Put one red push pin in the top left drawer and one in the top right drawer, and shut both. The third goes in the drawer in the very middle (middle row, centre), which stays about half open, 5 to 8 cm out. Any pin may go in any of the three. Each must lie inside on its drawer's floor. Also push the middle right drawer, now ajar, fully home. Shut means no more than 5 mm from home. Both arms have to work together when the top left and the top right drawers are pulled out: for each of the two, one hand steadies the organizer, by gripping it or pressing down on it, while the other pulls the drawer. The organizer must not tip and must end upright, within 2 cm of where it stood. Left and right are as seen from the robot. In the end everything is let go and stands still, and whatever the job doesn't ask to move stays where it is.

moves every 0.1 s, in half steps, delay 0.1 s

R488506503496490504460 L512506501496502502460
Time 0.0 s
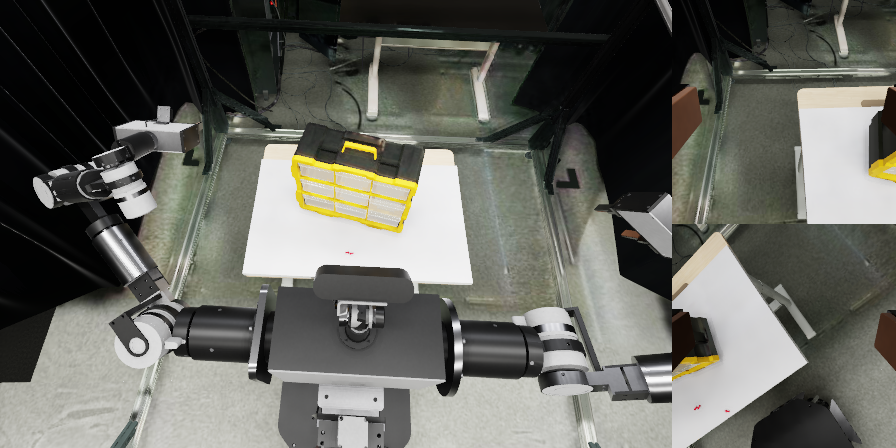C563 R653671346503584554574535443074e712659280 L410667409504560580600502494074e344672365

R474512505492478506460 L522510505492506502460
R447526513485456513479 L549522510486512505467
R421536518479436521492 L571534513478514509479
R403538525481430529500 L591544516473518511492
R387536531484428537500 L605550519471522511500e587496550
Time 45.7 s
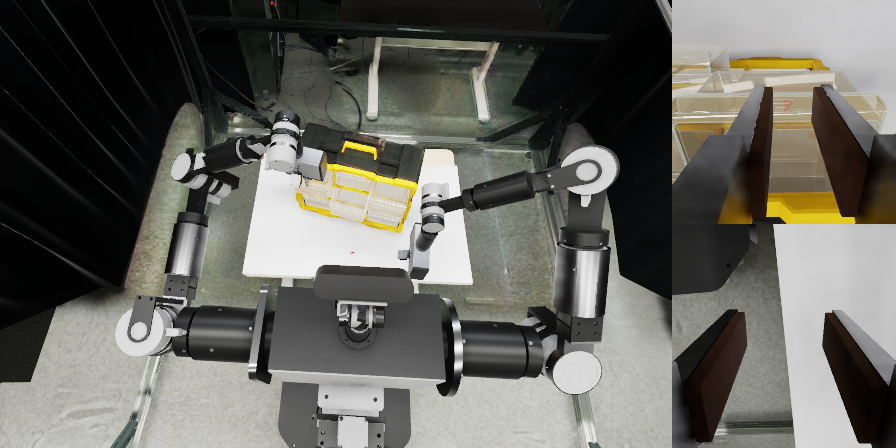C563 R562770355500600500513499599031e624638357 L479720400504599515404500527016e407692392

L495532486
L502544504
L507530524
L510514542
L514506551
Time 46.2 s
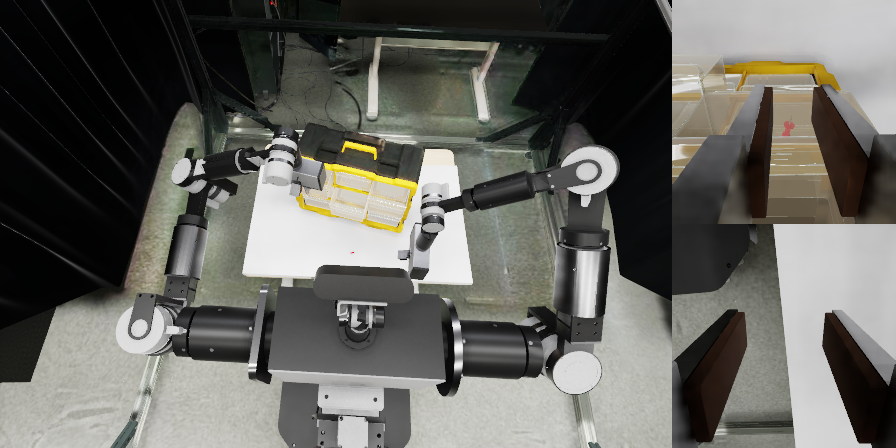C563 R562770355500600500513499599031e624638357 L479728400505598517404500527016e405698393

L517502559
L515500555
L514500549
L510500534
L505500520
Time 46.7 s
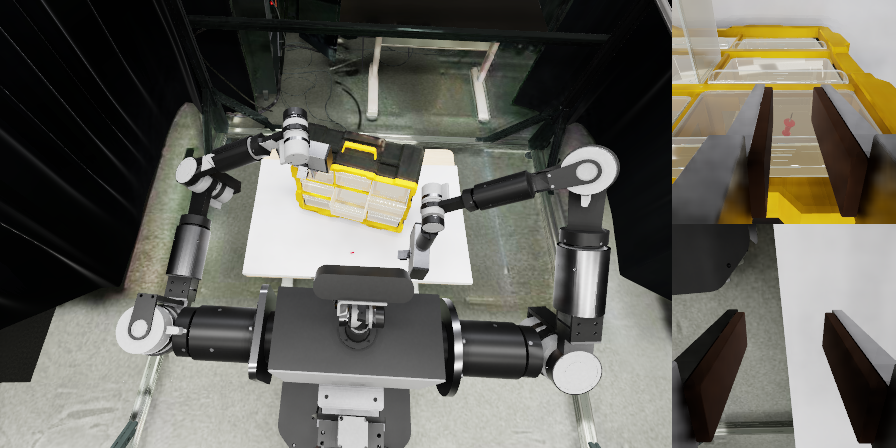C563 R562770355500600500513499599031e624638357 L483728415505599516404500527016e408697392

L502500510
hold
hold
hold
R490508500500508504485 L494498490
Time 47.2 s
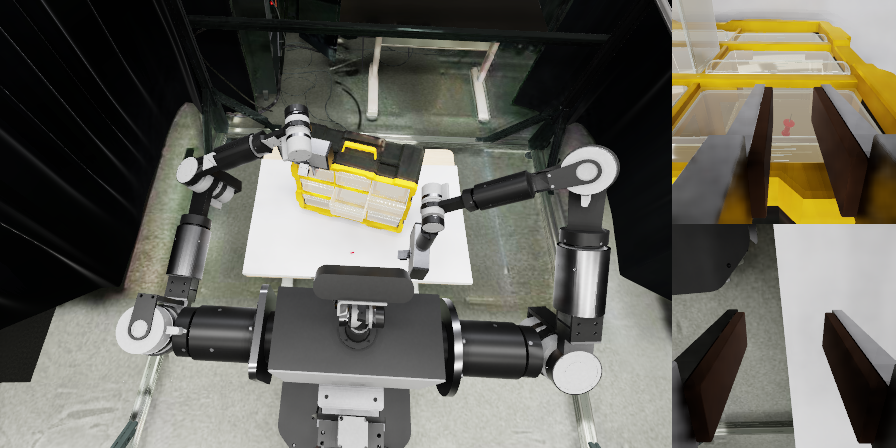C563 R562770355500600500513499599031e623638357 L484728416505599516404500527016e408696392

R480514503502514506485 L487498479
R462532506504530510495 L469492471
R442548511505544514500 L450486466
R440550511507544514500 L433478483
R440550509507546514500e420516498 L418472502
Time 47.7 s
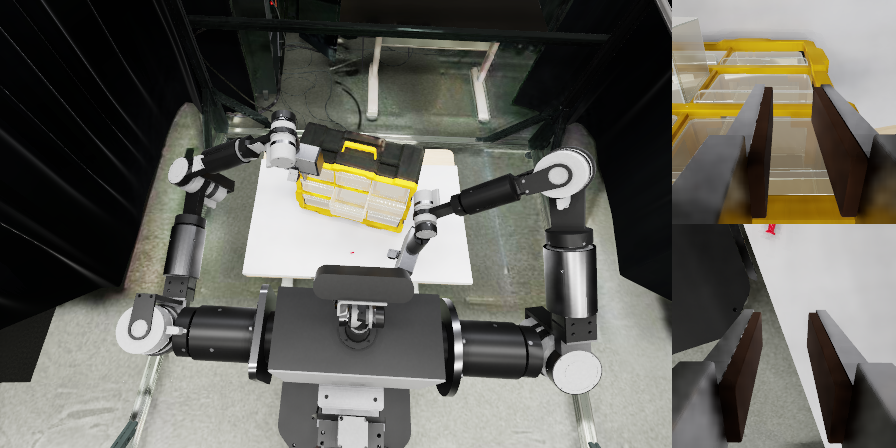C563 R551778357491599505541499591018e613639357 L475725410505599516404500527016e401697392

R454542508505538512500e436520503 L406468511
R462534504504528510500 L399464517
R476522503502518504500 L409468514
R486512503502510502500e493518512 L422472512
R492506502e513520521 L438478509
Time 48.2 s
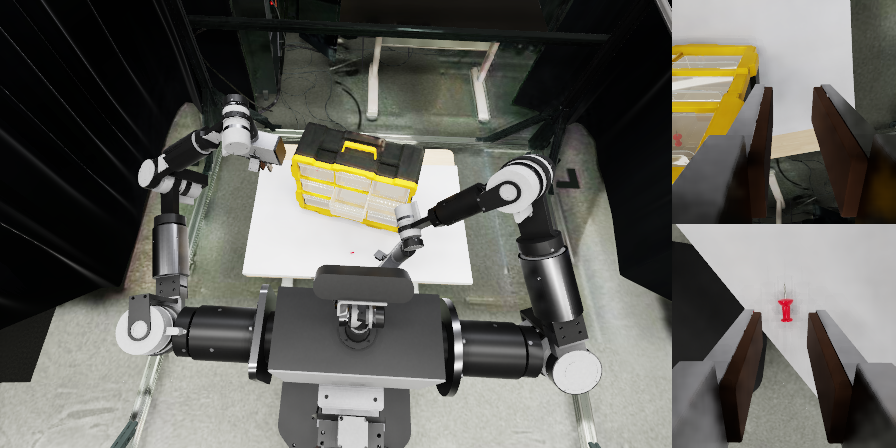C563 R541787359485598513565500576018e596642355 L450717413505599516404500528016e383696390

R496502498 L450482508
L466488506
Re523518521 L482494503
Re523518521 L492496500
hold
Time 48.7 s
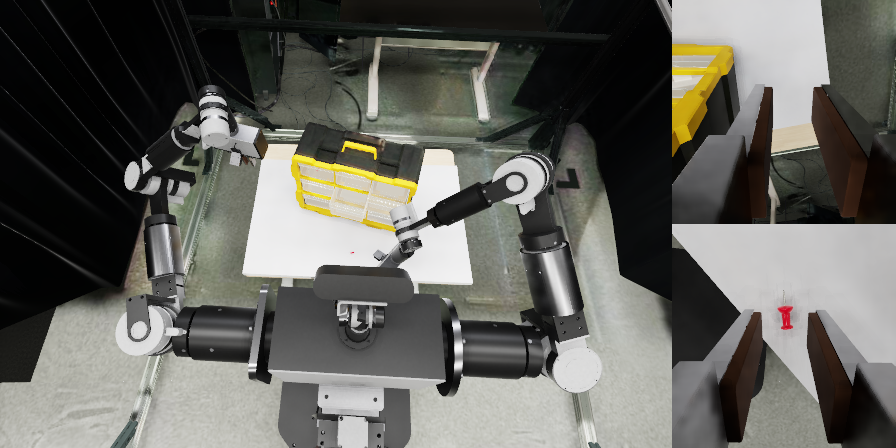C563 R540788359484598514566500575018e599646359 L440713414505599517404500527016e376695388

hold
hold
hold
hold
hold
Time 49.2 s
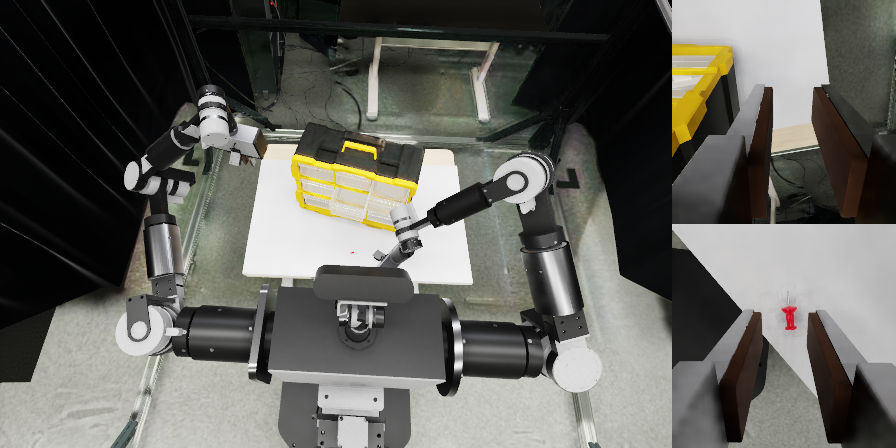C563 R540788359484598514566500575018e600646359 L440713414505599517404500527016e376695388

hold
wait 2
R500512502500506500500
R498524506500512500500
R496532506500512500500e495540526
R494536506500510500500e504554538
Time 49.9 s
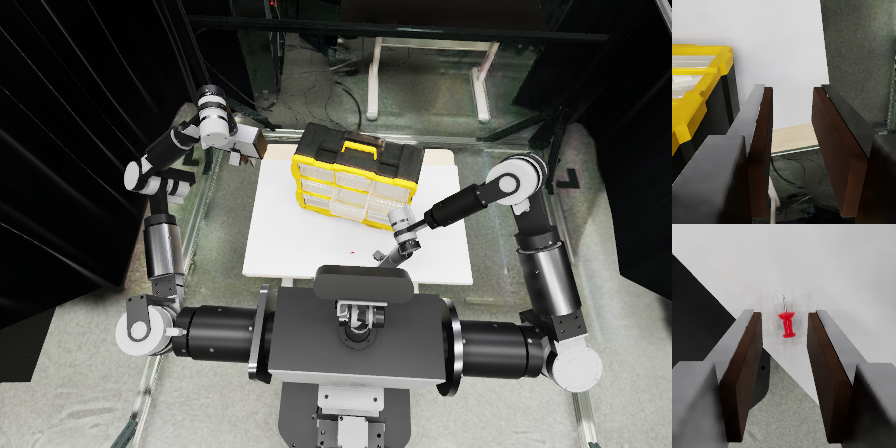C563 R540791360485598515571500570018e597648360 L440713414505599517404500527016e376695388

R492528502
R496518500
R498508500e515526519
Re519520517
hold
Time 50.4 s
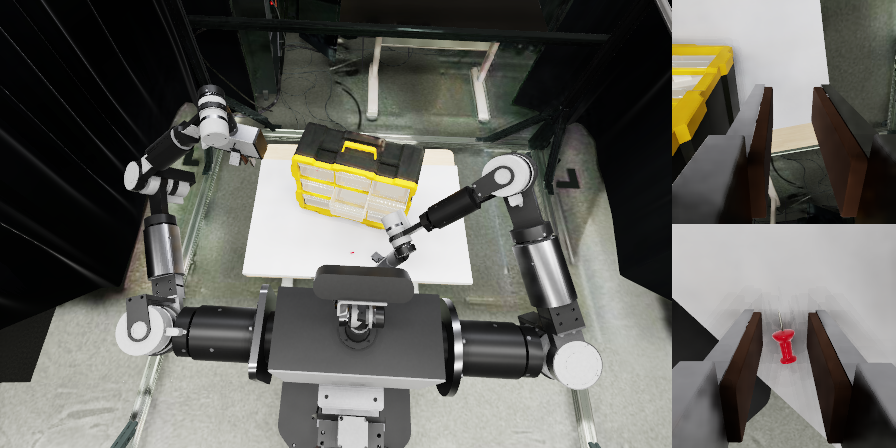C563 R539797361486598515573500568018e599657366 L440713414505599517404500527016e376695388

hold
hold
R500500500500500500495
R500500500500500500495
R500500500500500500493
R500500500500500500494
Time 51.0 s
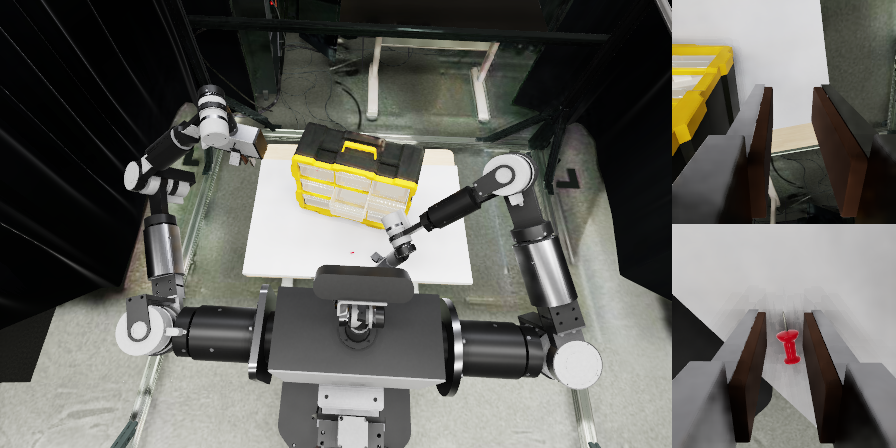C563 R539797361485598515573500568012e599657367 L440713414505599517404500527016e376695388

R500500500500500500495
R500500500500500500495
R500500500500500500495
R500500500500500500495
R500500500500500500495
R500500500500500500506
hold
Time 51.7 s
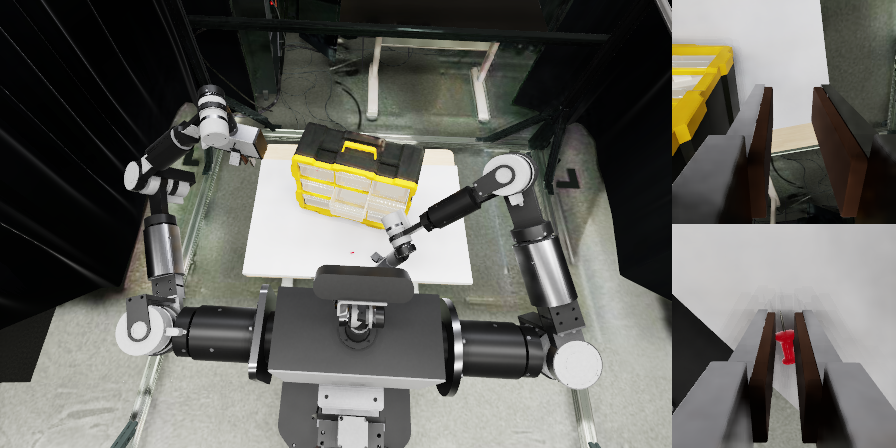C563 R539797361485598515573500568007e600657367 L440713414505599517404500527016e376695388

hold
hold
R502486498
R504472496
R502440496502478494500e552490505
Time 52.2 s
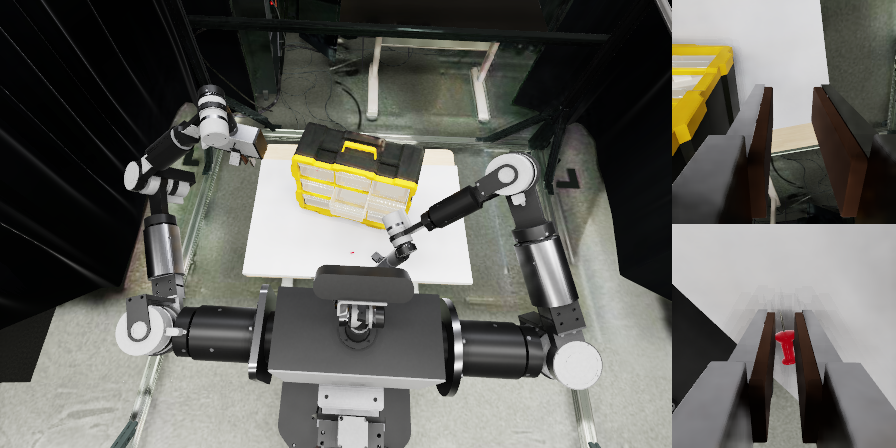C563 R539795360485598515573501568007e602656367 L440713414505599517404500527016e376695388

R498410494504456490500e570486507
R486390493501432488500
R484378497503410482500
R485372511505408482500
R489374523505410484500
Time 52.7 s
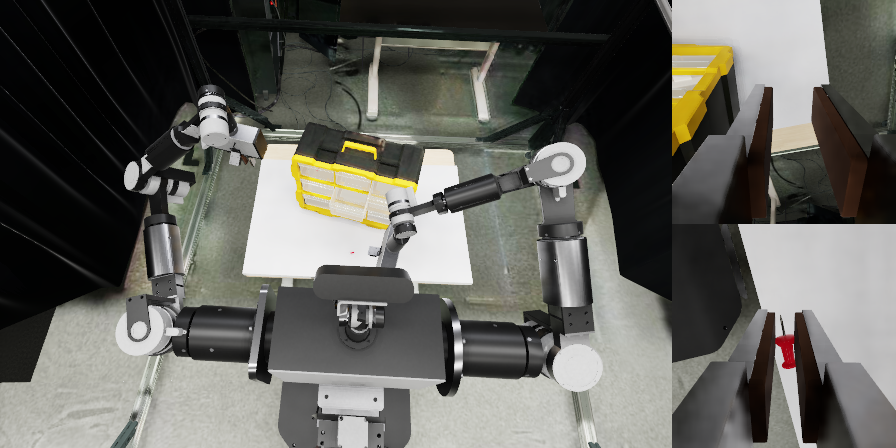C563 R538767359492599511518491598007e615651366 L440713414505599517404500527016e376695388

R496378536503412484500e530500501
R500382546503416484500e522502503
R500384548503418486500
R502384550503418484500
R504400550501426486500
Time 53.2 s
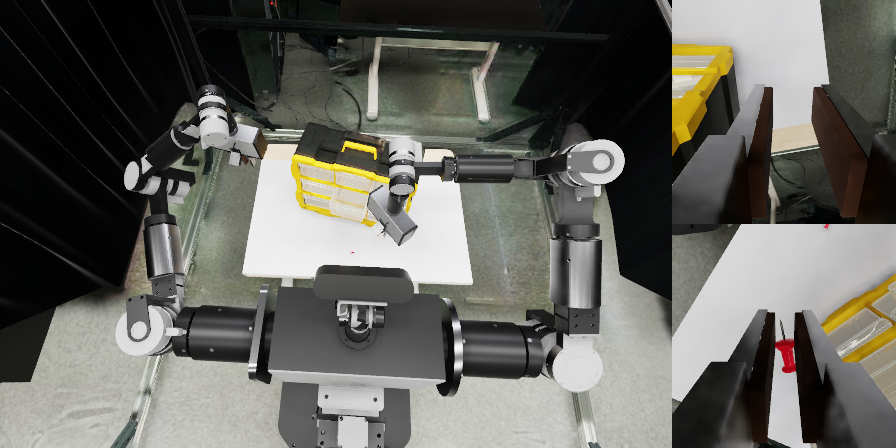C563 R538733371501599511435492576007e621649365 L440713414505599517404500527016e376695388

R505414552500436490500
R509442566498450494500
R514468579494464498500
R517492571492476500500
R515508561494484500500
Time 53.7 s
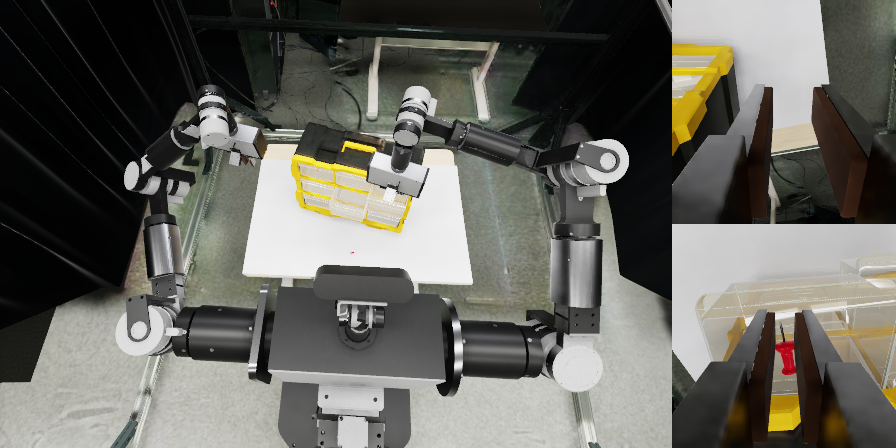C563 R542717389502600509406499534007e621650366 L440713414505599517404500527016e376695388

R510532542496490500500
R505554520498496500500
R502564508
R502568502
R502562500
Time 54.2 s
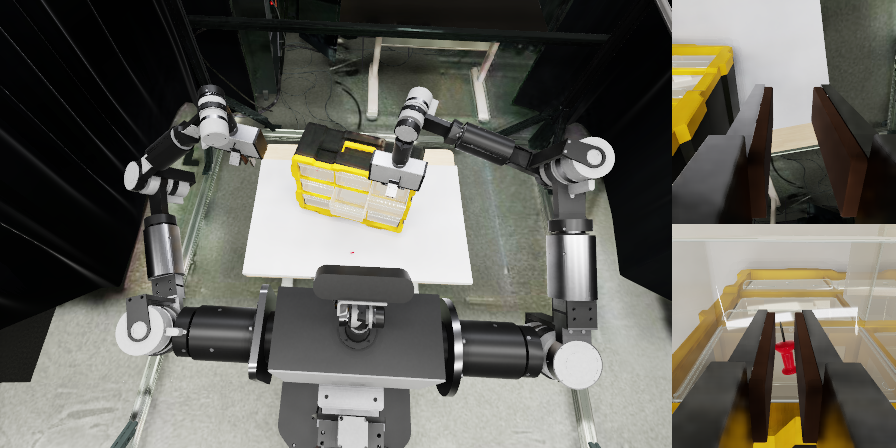C563 R543729397502600507404500527007e623658370 L440713414505599517404500527016e376695388

R502558498
R500542498
R500524500
R500510500
hold
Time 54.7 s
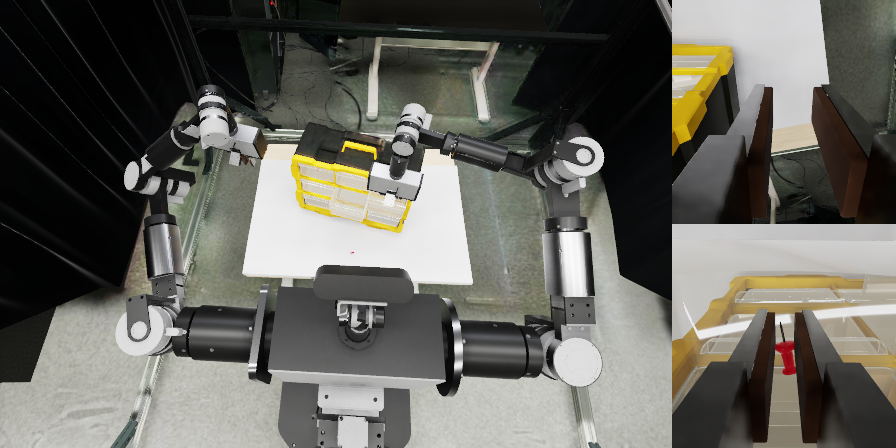C563 R543740397502600507404500527007e623664373 L440713414505599517404500527016e376695388

hold
hold
R500500500500500500514
R500500500500500500508
hold
hold
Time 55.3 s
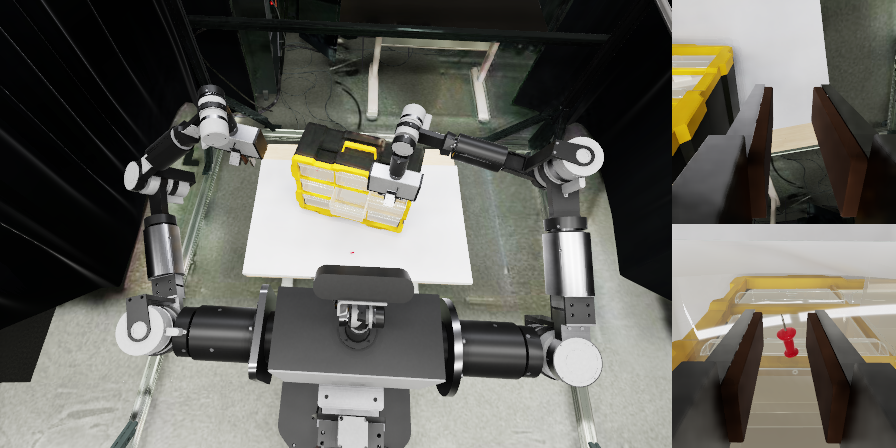C563 R543740397502600507404500527017e623664373 L440713414505599517404500527016e376695388

hold
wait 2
R500488500
R500476500
R500448500
R500426498
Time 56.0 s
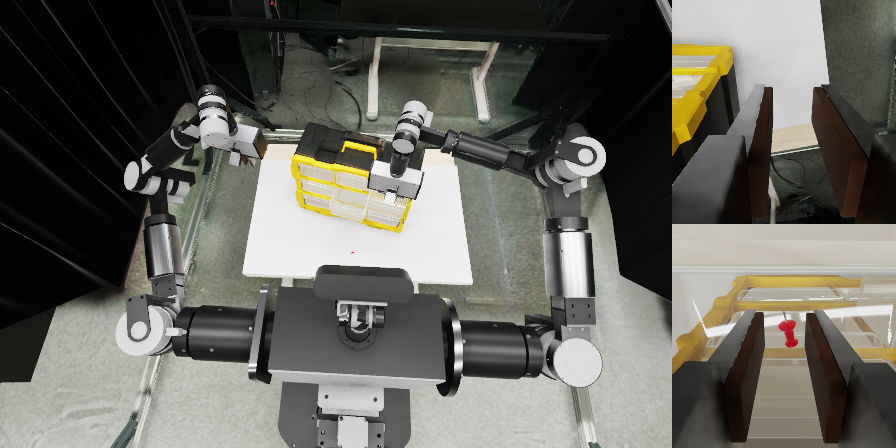C563 R544736396502600507404500528016e623662372 L440713414505599517404500527016e376695388

R498430496
R496438496
R493460478504498500500
R488480461508498498500
R485490447510500498500
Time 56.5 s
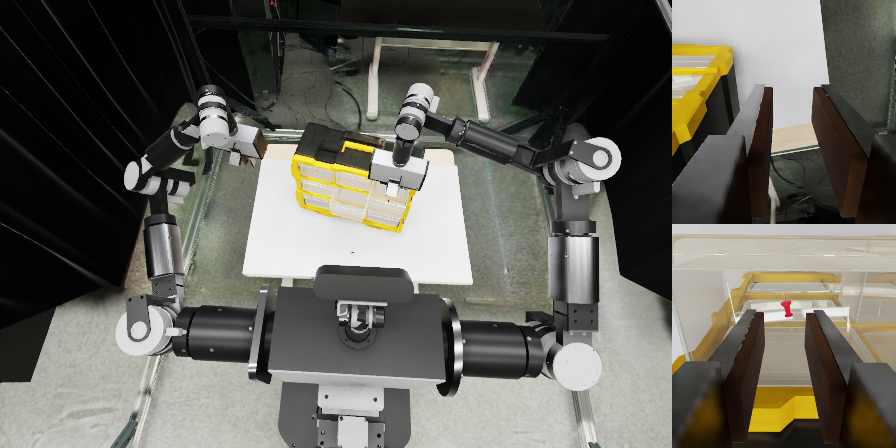C563 R542721392502600509404500527016e622654368 L440713414505599517404500527016e376695388

R481498435510500498500
R486508449508500498500
R490514464506500498500
R497528486
R500542504
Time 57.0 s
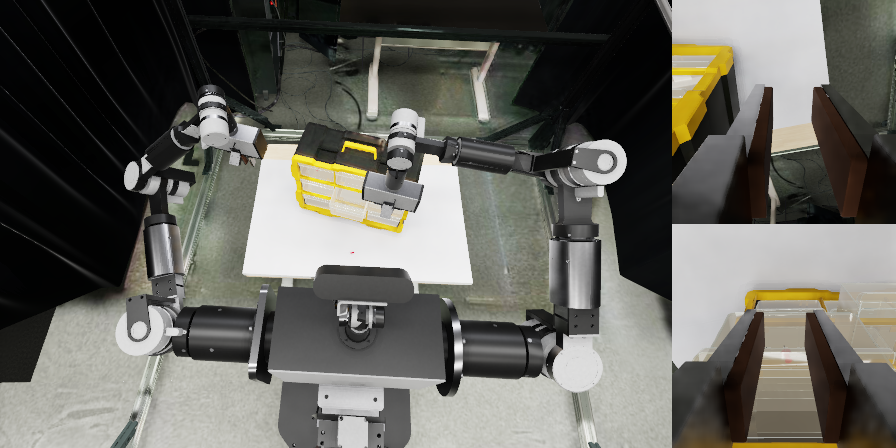C563 R539723380504599516404500528016e619649364 L440713414505599517404500527016e376695388

R507530524
R512514539
R515506553
R517500561
R517500555
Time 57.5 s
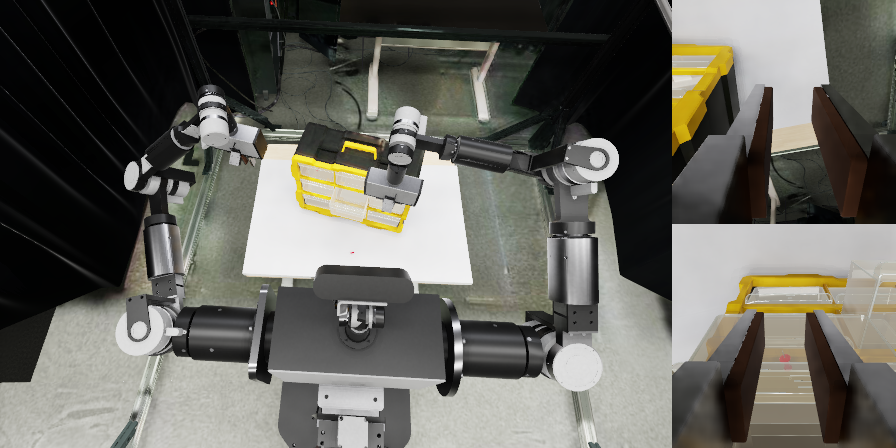C563 R541728390505599516404500527016e621653367 L440713414505599517404500527016e376695388

R514500549
R510500534
R507500520
R504500510
hold
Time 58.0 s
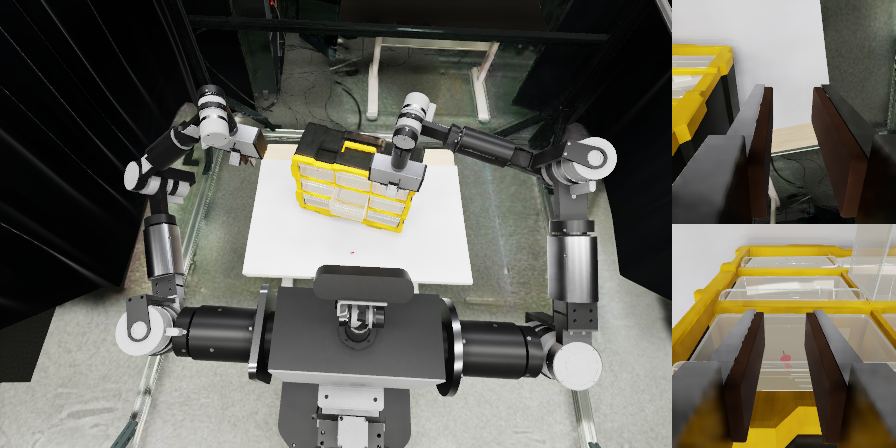C563 R544728399505599516404500528016e622655369 L440713414505599517404500527016e376695388

hold
hold
R494500490502500500511
R487498479502500500511
R472506459500504500500
R459514442498508502500
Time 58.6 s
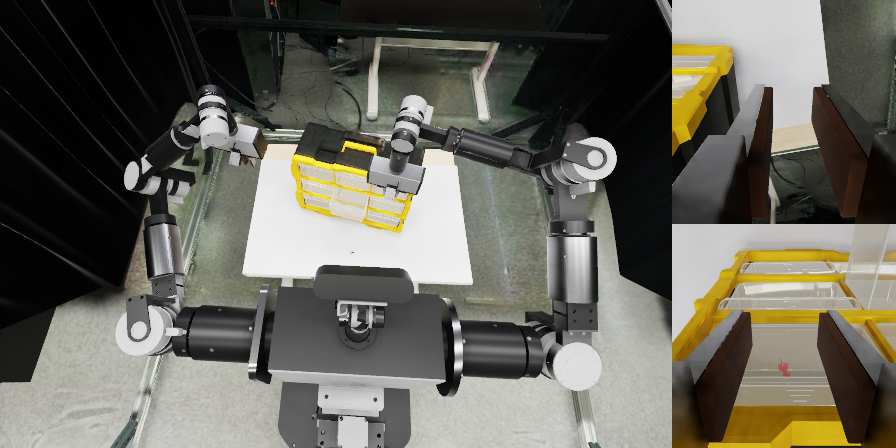C563 R542728396505598517404500528027e620655368 L440713414505599517404500527016e376695388

R453538436498516502500
R449560436498526504500
R447578442496528504500
R449592448496528502500
R456602466496524502500
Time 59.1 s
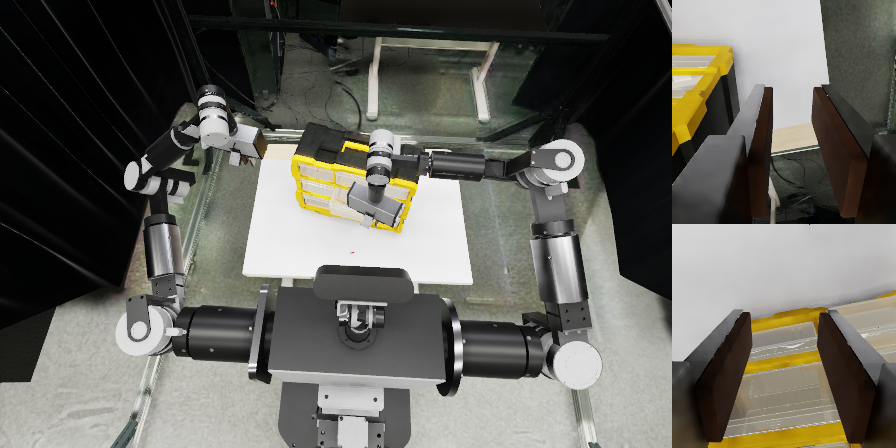C563 R528744380504599513413497549027e608659369 L440713414505599517404500527016e376695388

R463610486494518502500
R470610495494516500500e463586526
R474610501494514500500e467592526
R476598501494512502500
R480584503496510500500
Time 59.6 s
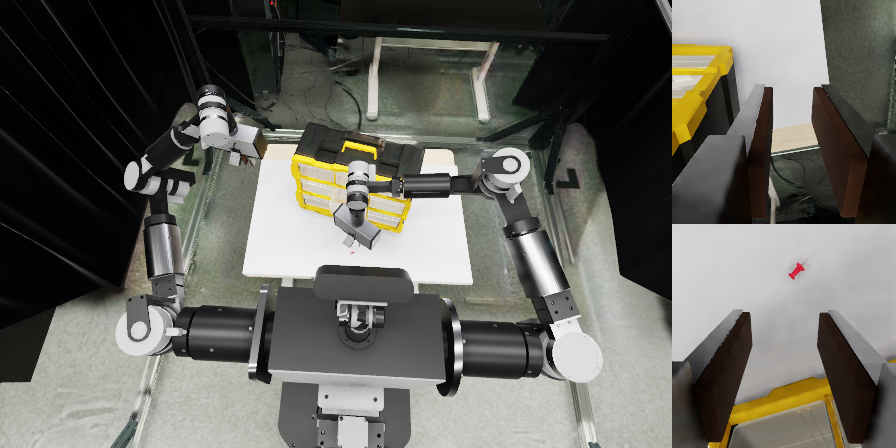C563 R519773378505600508422498563027e597678375 L440713414505599517404500527016e376695388

R484566501496508500500
R486552499496506500500e488558509
R492534500e494548506
R494520498498504500500
R496508500
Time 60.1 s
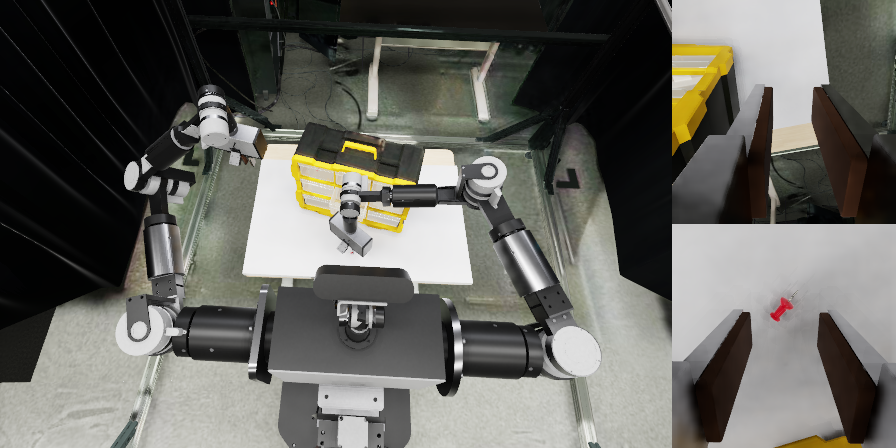C563 R516788379505600505426500567027e593691377 L440713414505599517404500527016e376695388

hold
hold
hold
R502512500
R502524500
R502532502500502500500
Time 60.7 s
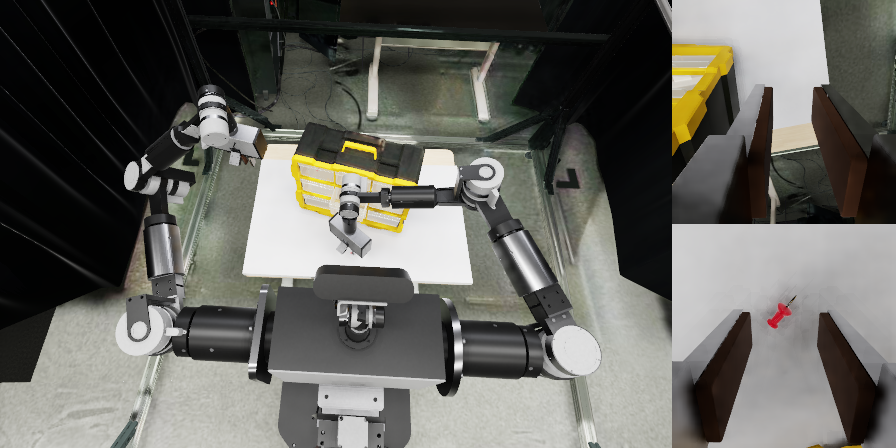C563 R516790379505600505427500568027e593694377 L440713414505599517404500527016e376695388

R502538502e506542506
R502528500e508542506
R500518498
R500508500
hold
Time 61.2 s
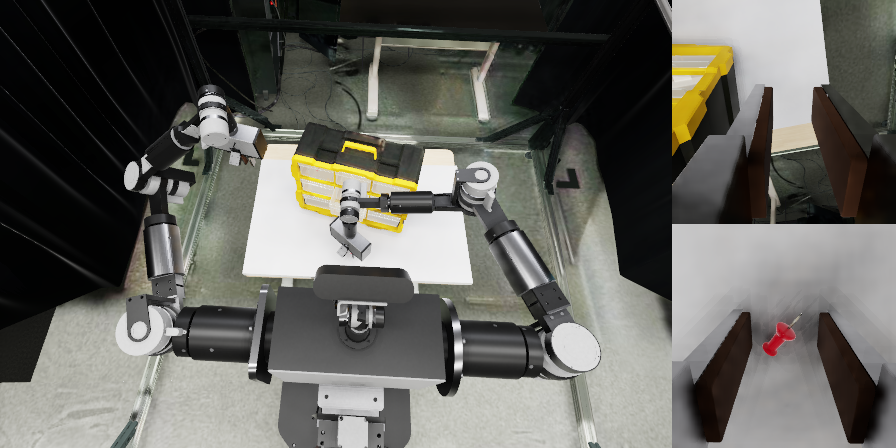C563 R516797379505600505427500569027e593701378 L440713414505599517404500527016e376695388

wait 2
R500500500500502502495
R500500500500502502495
R500500500500500500492
R500500500500500500492
R500500500500500500492
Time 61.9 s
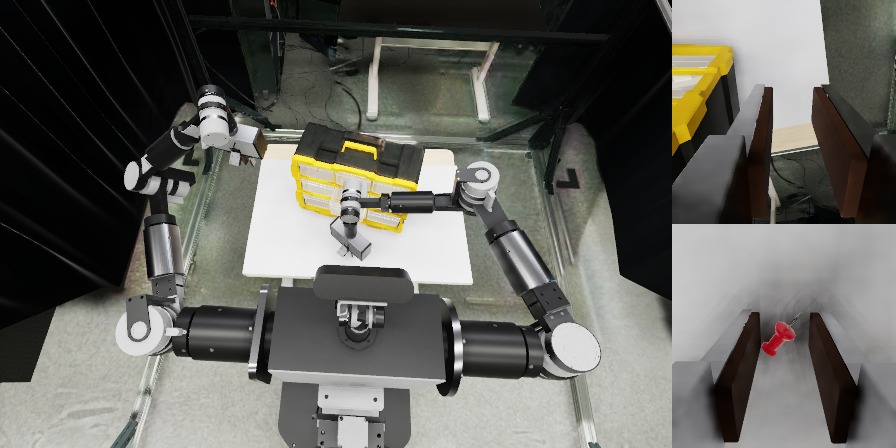C563 R516797379505600505428500569019e594701378 L440713414505599517404500527016e376695388

R500500500500500500492
R500500500500500500494
R500500500500500500495
R500500500500500500495
R500500500500500500495
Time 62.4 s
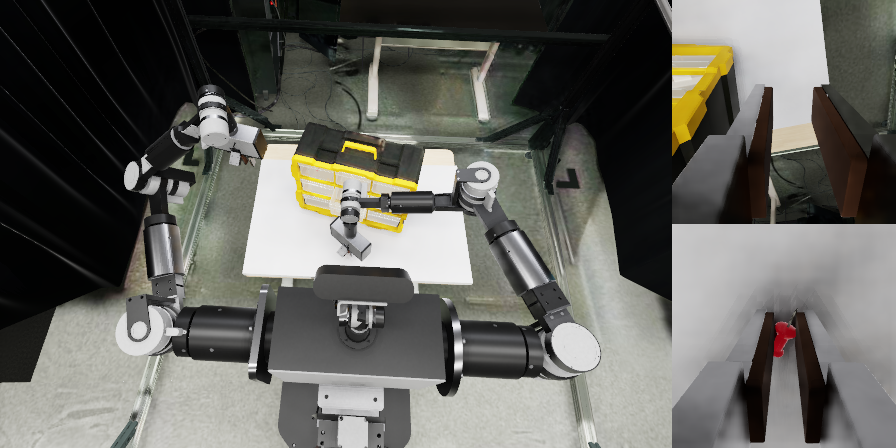C563 R516797379505600505428500569008e594701378 L440713414505599517404500527016e376695388

R500500500500500500495
R500500500500500500506
hold
hold
hold
hold
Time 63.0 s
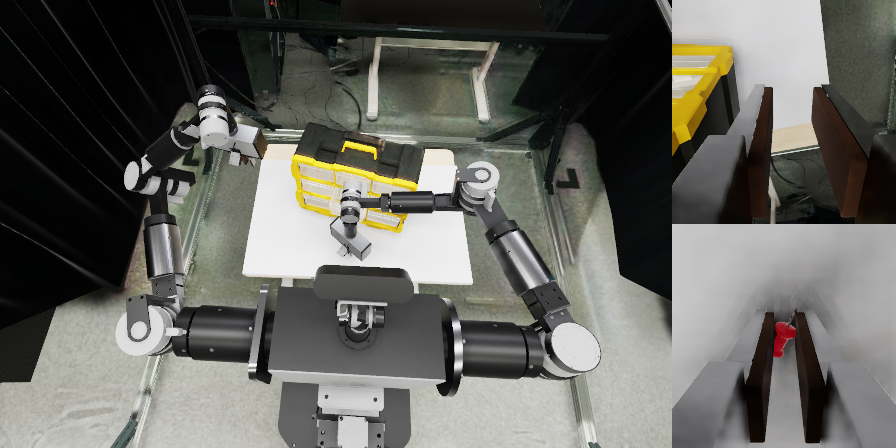C563 R516797379505600505428500569008e594700378 L440713414505599517404500527016e376695388

R500488500
R500474498
R496446504504498500500
R492422508506498500500
R487402517508492500500e498456494
R485388525510486500500e496450490
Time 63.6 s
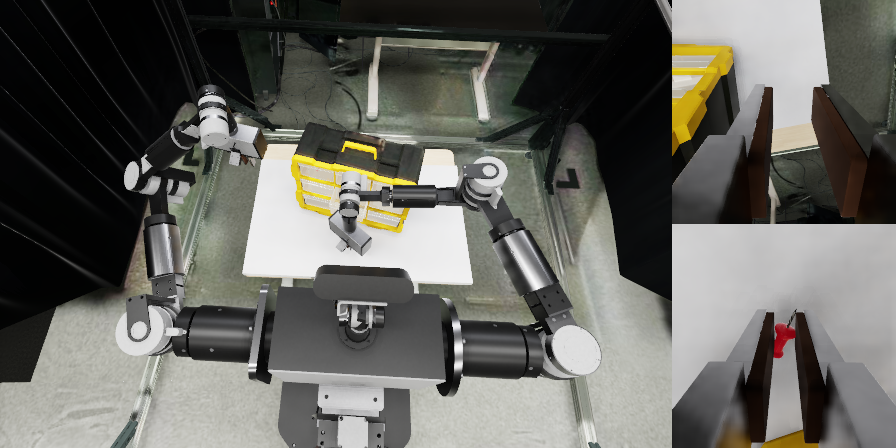C563 R515783380505600508426498567008e593692377 L440713414505599517404500527016e376695388

R483384521506476500500
R483382519504466498500
R485390519502466496500
R487398517500466496500
R491418526500472498500
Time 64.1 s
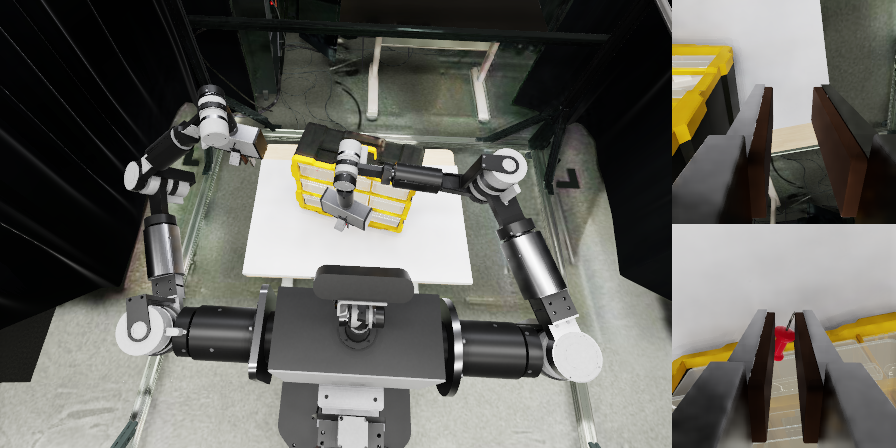C563 R511752386505599513410498544008e591677373 L440713414505599517404500527016e376695388

R498436536502480498500
R507460554502486498500
R511478572502490500500
R513498565
R513512555500498500500
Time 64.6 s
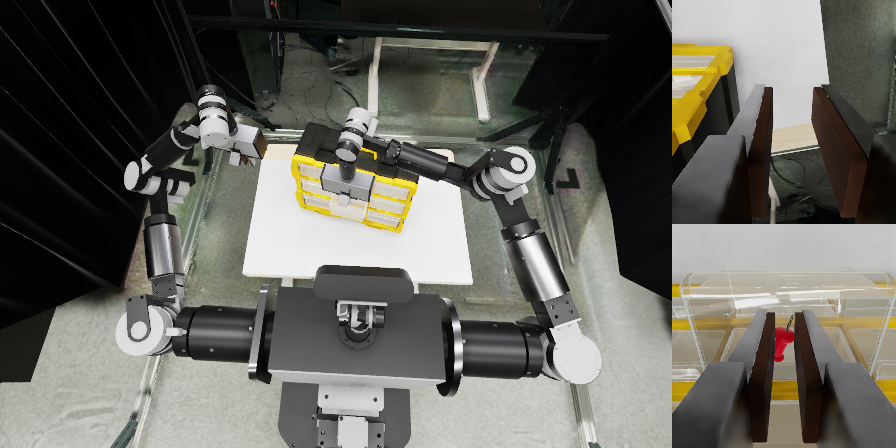C563 R512740400504599515404499528007e591672371 L440713414505599517404500527016e376695388

R508534536
R503552516
R502560506
R502564502
R502558500e503544512
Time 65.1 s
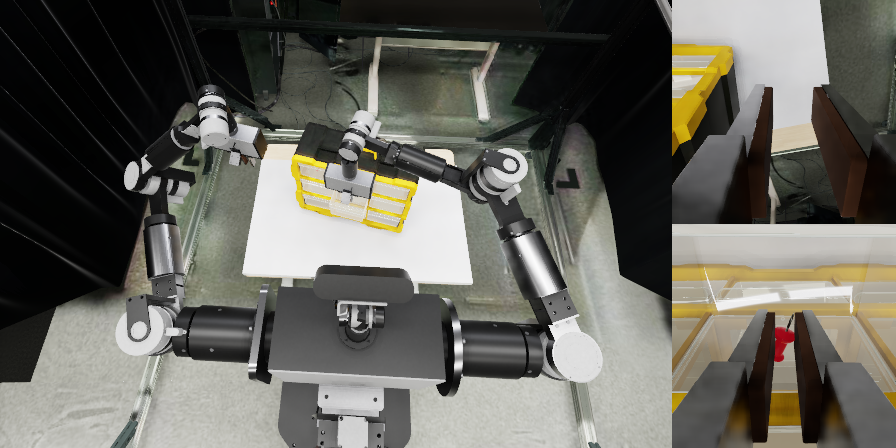C563 R514752407503599515404499527007e592679373 L440713414505599517404500527016e376695388

R500552498e501544512
R498538498
R500522500
R502510500
hold
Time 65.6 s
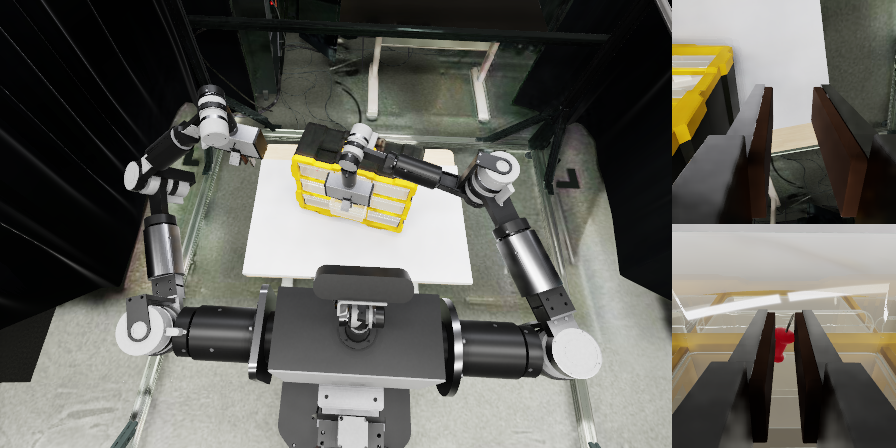C563 R514762407504599515404499527007e592686375 L440713414505599517404500527016e376695388

hold
hold
R500500500502500498516
R500500500502500498516
R498500500500500500505
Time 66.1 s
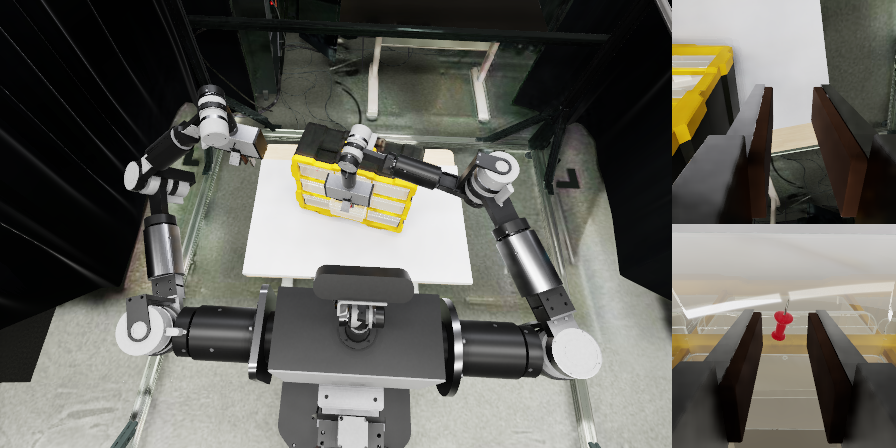C563 R514762406504599515404500527020e592686375 L440713414505599517404500527016e376695388

hold
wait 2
R500486498
R500474498
R498448498
R498424496
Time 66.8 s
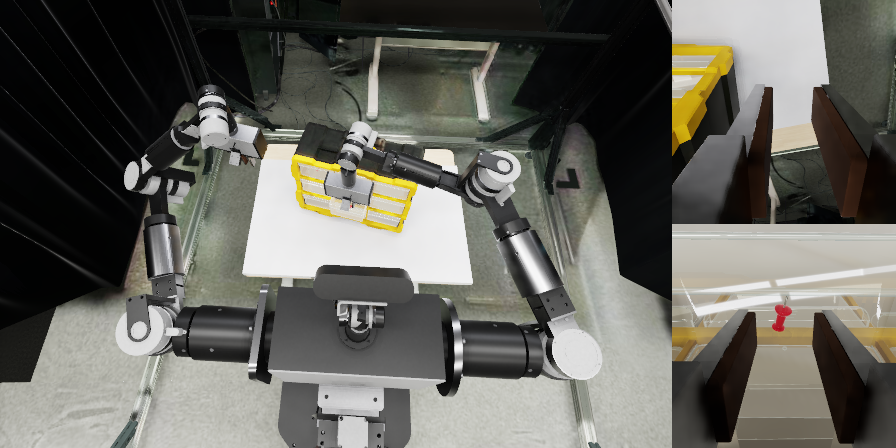C563 R514757406504599515404500527023e592684375 L440713414505599517404500527016e376695388

R500424494
R502430492
R517450481
R533470470
R556484453
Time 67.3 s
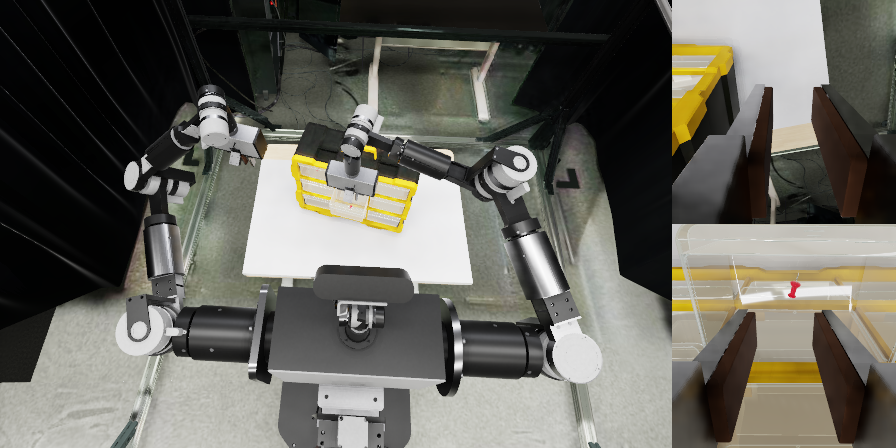C563 R516741402504599515404500527023e595674373 L440713414505599517404500527016e376695388

R573494438
R585496432
R591496426
R591496426
R589496428
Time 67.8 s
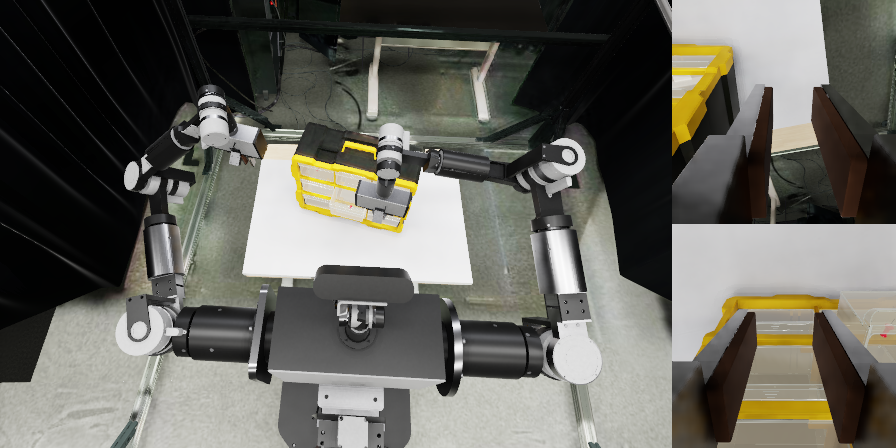C563 R538739383504599515404500527023e617670375 L440713414505599517404500527016e376695388

R577496436
R566496447
R552496457
R540498466
R527498477
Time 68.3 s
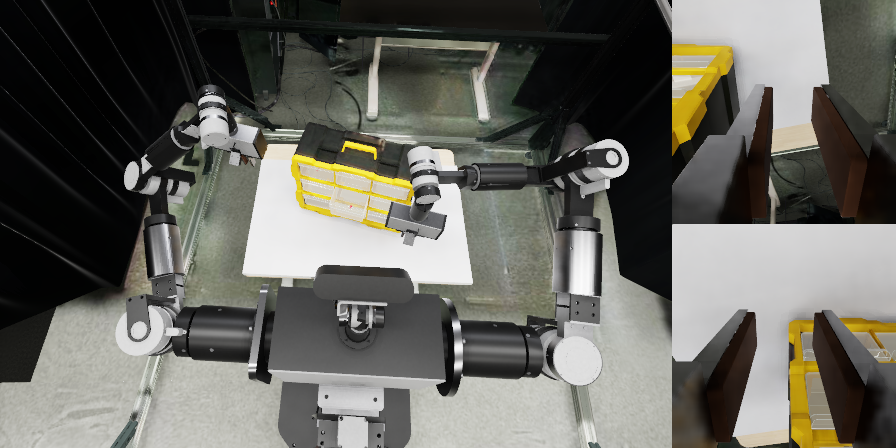C563 R556738367504599515404500527023e634667374 L440713414505599517404500527016e376695388

R517498487
R508500496
hold
hold
hold
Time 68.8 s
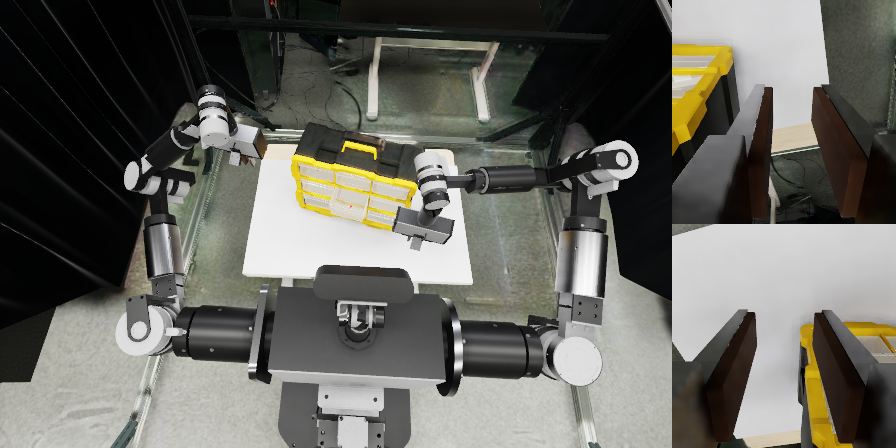C563 R559738365504599515404500527023e637666373 L440713414505599517404500527016e376695388

hold
hold
hold
hold
hold
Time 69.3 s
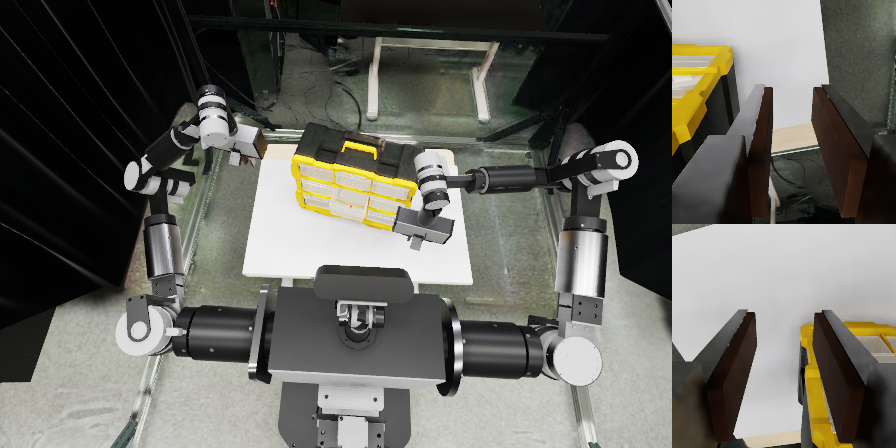C563 R559738365504599515404500527023e637666373 L440713414505599517404500527016e376695388

hold
hold
hold
hold
hold
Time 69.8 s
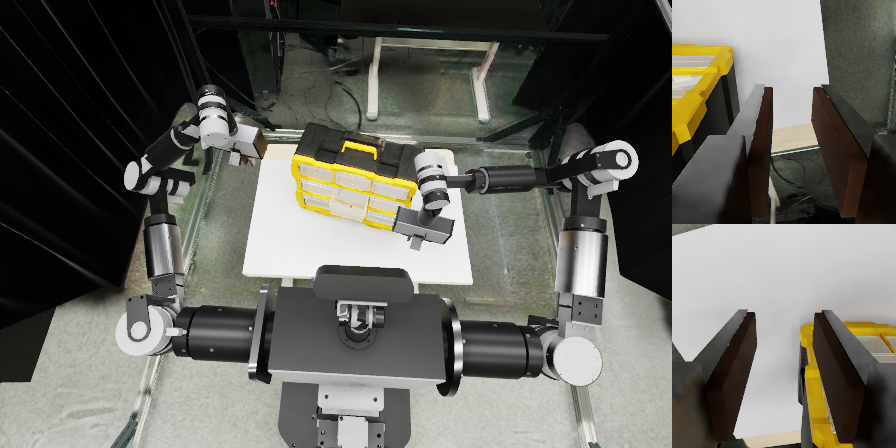C563 R559738365504599515404500527023e637666373 L440713414505599517404500527016e376695388

done
